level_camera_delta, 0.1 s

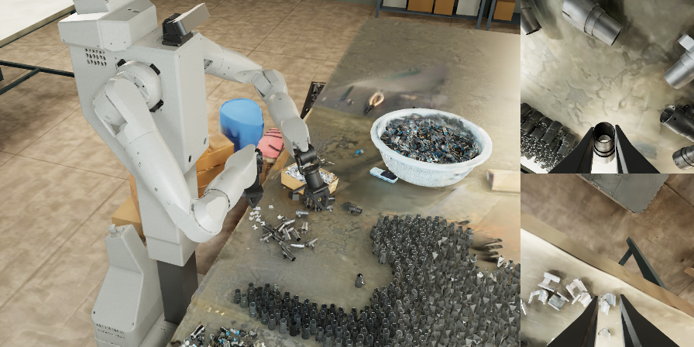R -29 1283 1672, 1 100 0, -20 0 98, 21. L 227 1242 1601, 33 92 -23, -30 33 90, 19. Camera 1310, 0 56 83, 100 0 0

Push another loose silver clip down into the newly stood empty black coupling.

R503512500499501500499 L507474478483498508497
